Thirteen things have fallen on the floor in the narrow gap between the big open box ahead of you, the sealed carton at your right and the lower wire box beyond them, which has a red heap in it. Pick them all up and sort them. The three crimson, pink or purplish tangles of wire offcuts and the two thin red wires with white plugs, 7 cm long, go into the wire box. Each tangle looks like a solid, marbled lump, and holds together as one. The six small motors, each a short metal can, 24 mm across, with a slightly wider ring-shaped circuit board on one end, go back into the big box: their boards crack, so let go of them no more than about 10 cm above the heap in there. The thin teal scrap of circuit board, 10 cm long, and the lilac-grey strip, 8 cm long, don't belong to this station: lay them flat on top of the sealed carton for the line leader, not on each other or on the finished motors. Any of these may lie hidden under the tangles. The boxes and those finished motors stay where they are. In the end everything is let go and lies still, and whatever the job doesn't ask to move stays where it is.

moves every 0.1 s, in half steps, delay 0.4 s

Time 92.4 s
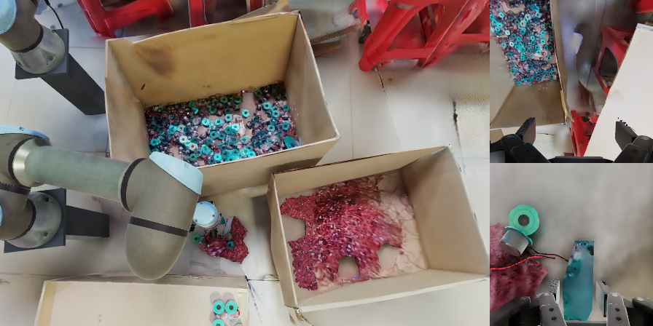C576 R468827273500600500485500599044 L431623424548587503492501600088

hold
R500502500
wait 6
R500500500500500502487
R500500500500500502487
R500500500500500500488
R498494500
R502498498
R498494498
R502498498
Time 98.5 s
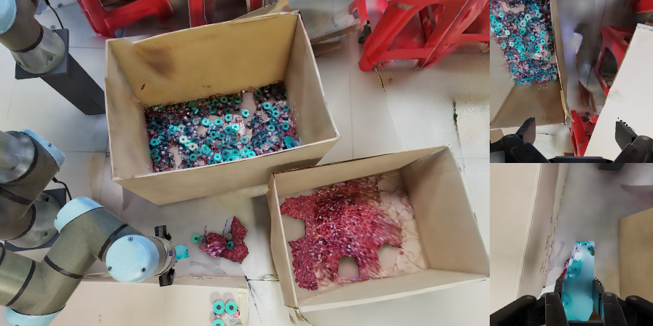C576 R449716244499600500485500599035 L431623424548587503492501600088

hold
R507506481
R524520433
R540542372
R544560333
R531566335
R515552379
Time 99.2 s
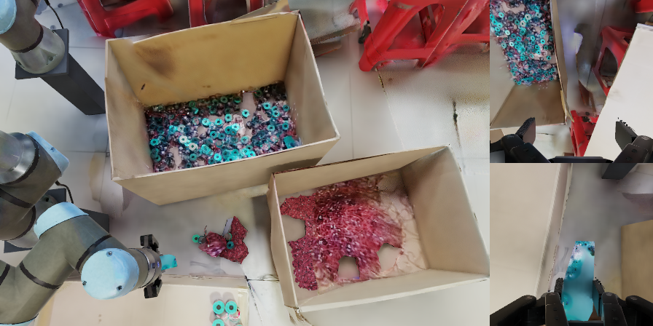C576 R445712238500600500485500599035 L431623424548587503492501600088

R504528440
R500508484
hold
hold
hold
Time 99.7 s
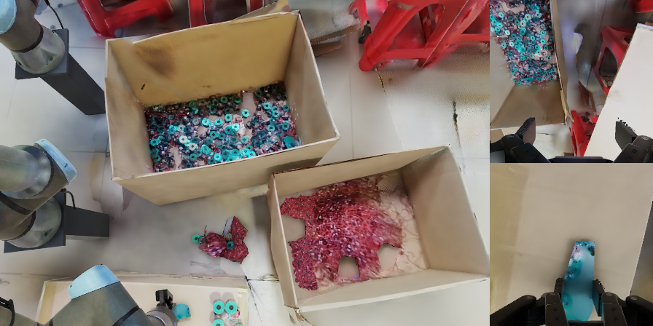C576 R452724208500600500485500599035 L431623424548587503492501600088

R500498498500500498514
R500498498500500498510
R500498498500500498510
hold
hold
hold
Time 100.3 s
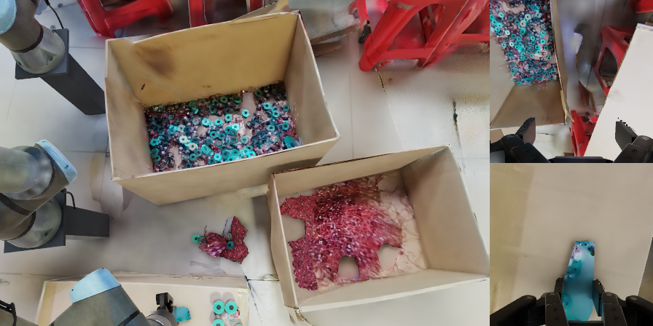C576 R452725207500600500485500599038 L431623424548587503492501600088

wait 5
R500478500
R500456500
R499428532
R499420563
R500444557
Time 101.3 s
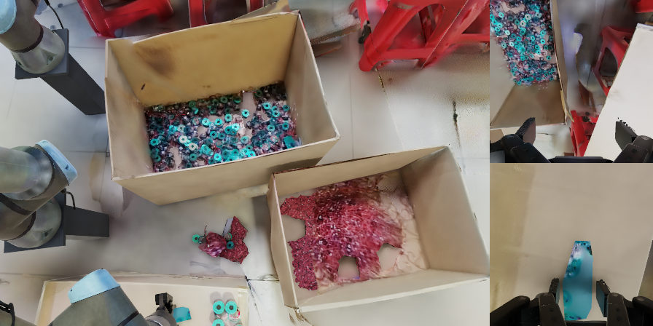C576 R452724206501600500485500599045 L431623424548587503492501600088

R501478524
hold
hold
hold
hold
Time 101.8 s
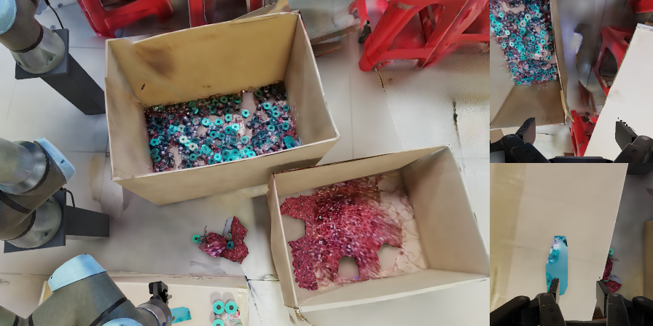C576 R452711214501600500485500599045 L431623424548587503492501600088

R511504510
R536516533498500502500
R571534571495500503500
R599554611491500505500
R613568645489500505500
R611576671490500503500
R598578681490500501500
R576574676490500499500
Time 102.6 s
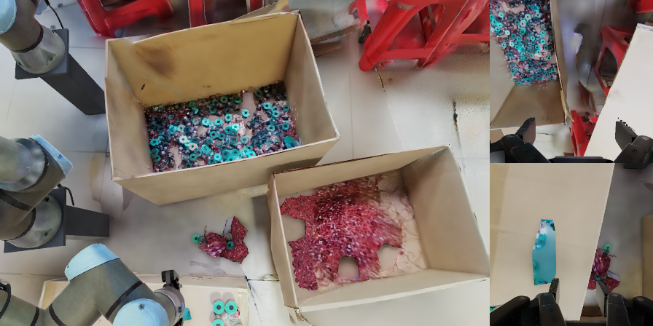C576 R460715222499600499485501599045 L431623424548587503492501600088

R549562650490500497500
R528540601
R512518546
R505504509
hold
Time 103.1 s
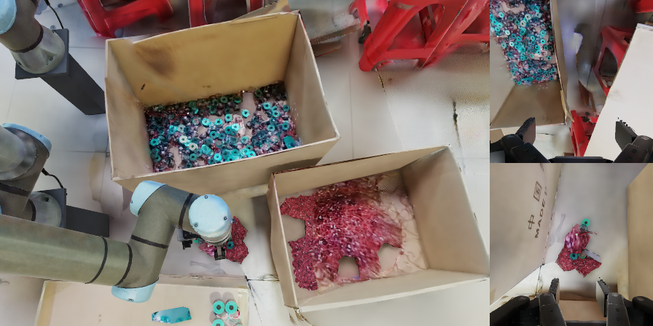C576 R482732260498600490485509598045 L431623424548587503492501600088

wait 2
R501514496
R498552488498502502500
R493608477497504504500
R480660469495506507500
R461696464495508507500
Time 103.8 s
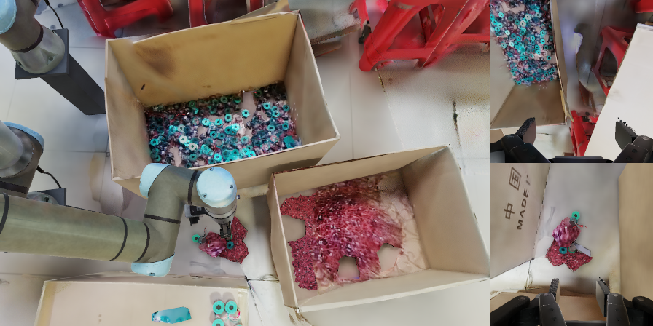C576 R484735269499599489485511598045 L431623424548587503492501600088

R436716465493508509500
R411722469493508509500
R394710477493508509500
R383686483493508509500
R384652490495508507500
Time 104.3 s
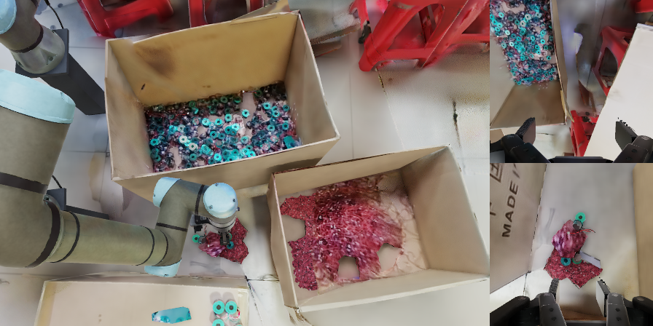C576 R480765263495599486489514598045 L431623424548587503492501600088

R402614496495506505500
R434570499497504504500
R469530502
R490506501
hold
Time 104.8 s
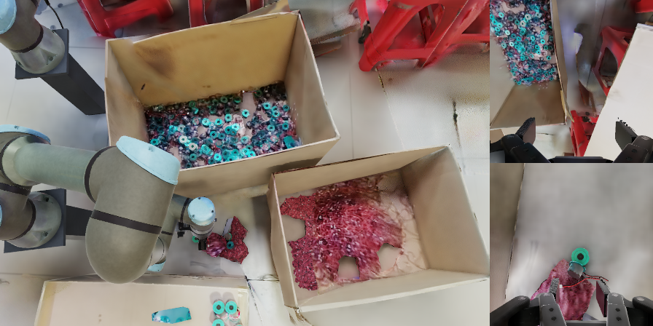C576 R457808259488597481493518598045 L431623424548587503492501600088

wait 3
R498510498
R499522496
R499524496
R497524495
R495526493
R495532491
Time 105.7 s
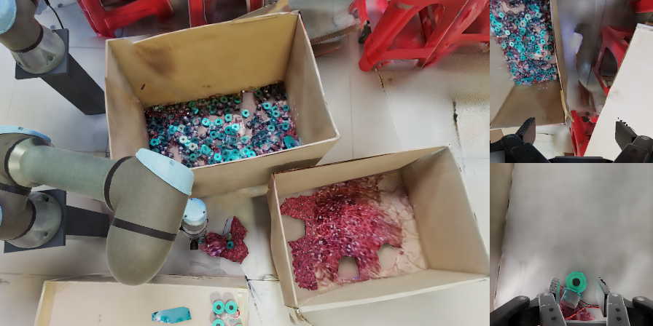C576 R451815258487597480494519598045 L431623424548587503492501600088

R495532491
R497528493
R497522495
R498514498
R498508498
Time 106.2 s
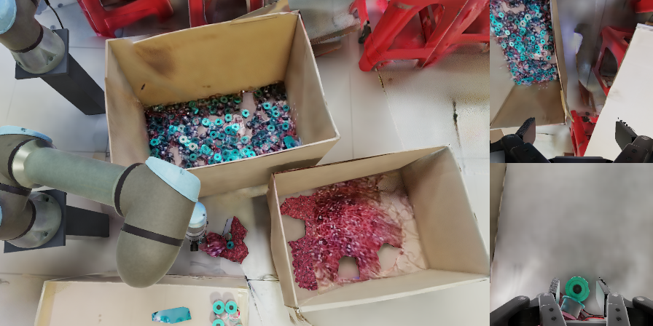C576 R450821257487597480494519598045 L431623424548587503492501600088

R500504500500500500460
R500502500500500500460
R500502500500500500460
R498502500500500500471
R498502500500500500471
